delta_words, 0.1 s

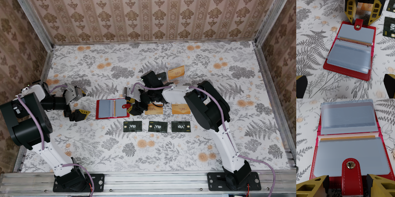R -118 930 501, -80 59 -6, -4 6 100, 45. L -309 863 481, 78 56 28, 34 -1 -94, 94. Camera 947, -3 86 50, 100 3 0

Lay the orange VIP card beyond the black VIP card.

R right 1 up 14 away 2 tipaway 3 ccw 2 tipleft 5 open 1 L right 0 tipaway 0 open 1
